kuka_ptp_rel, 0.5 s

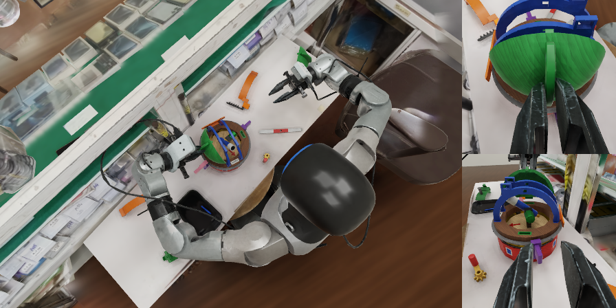R joints -24 -70 35 24 71 -24 80, 263 -180 159, 22 96 -17, 98 -22 0, 20. L joints -62 57 -46 23 -37 3 -87, 292 84 143, -19 -81 -56, -97 23 -1, 6. Camera 82 155 919, 18 -16 -97, -67 -74 0

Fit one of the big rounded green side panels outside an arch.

R: GRIP(19.9)
L: PTP_REL {A1 -0.35, A2 0.55, A3 -1.26, A4 -0.15, A5 -1.02, A6 -0.43, A7 0.52}
L: GRIP(0.0)
